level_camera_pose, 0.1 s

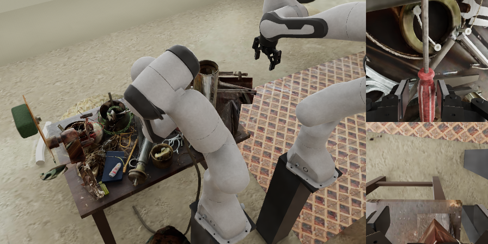R 343 840 1135, 2 100 2, 52 1 -85, 85. L -43 1095 995, 25 92 29, 33 -37 87, 30. Camera 1150, -1 73 68, 100 1 0
R586710534502600502552501415085 L489774499525592529533463587030

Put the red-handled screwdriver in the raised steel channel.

L491775500527591530532462587030
